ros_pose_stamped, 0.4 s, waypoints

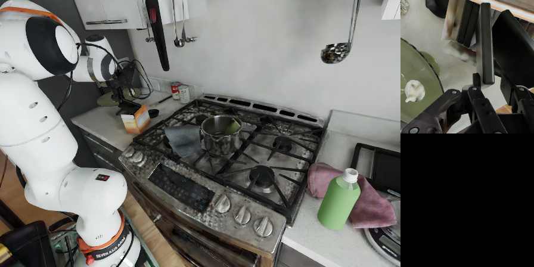R 320 537 193, 14 38 -91, -59 -71 -38, 30. Camera 53 -485 583, 49 67 -56, 76 -64 -10
pose: {position: {x: 0.3200, y: 0.5374, z: 0.1929}, orientation: {x: -0.924, y: 0.322, z: -0.002, w: 0.207}}
gripper: {position: 0.0298}

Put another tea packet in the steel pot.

pose: {position: {x: 0.3254, y: 0.5407, z: 0.1869}, orientation: {x: -0.923, y: 0.326, z: -0.012, w: 0.206}}
gripper: {position: 0.0085}
